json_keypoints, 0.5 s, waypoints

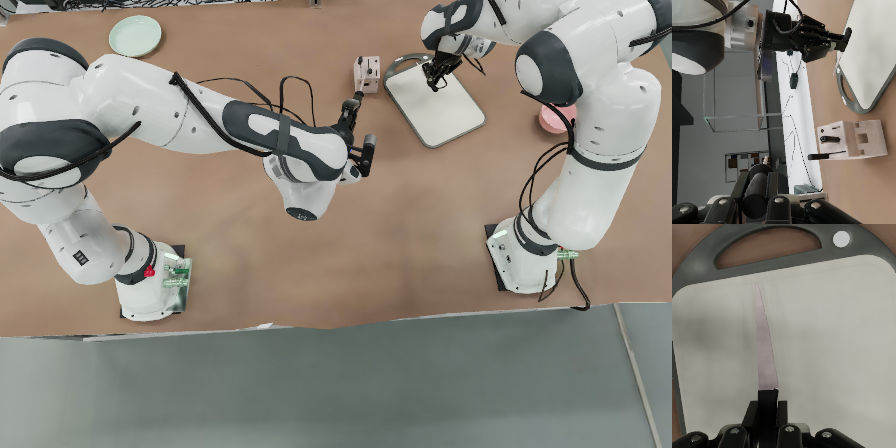R 531 -348 75, 5 14 -99, 30 -95 -12, 16. L 314 -73 278, 90 -42 -16, -15 6 -99, 16. Camera -286 18 1078, 33 -2 -94, -7 -100 0
{"right": {"points": [524.7, -364.1, 193.5, 525.2, -330.5, 76.8, 536.0, -364.9, 72.6]}, "left": {"points": [207.0, -23.0, 296.7, 311.8, -71.8, 260.1, 317.0, -74.2, 295.3]}}

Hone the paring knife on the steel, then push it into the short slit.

{"right": {"points": [538.0, -327.9, 298.9, 491.0, -252.1, 217.9, 497.4, -265.4, 204.3]}, "left": {"points": [207.0, -23.2, 296.8, 313.0, -72.4, 267.8, 315.9, -73.7, 287.6]}}
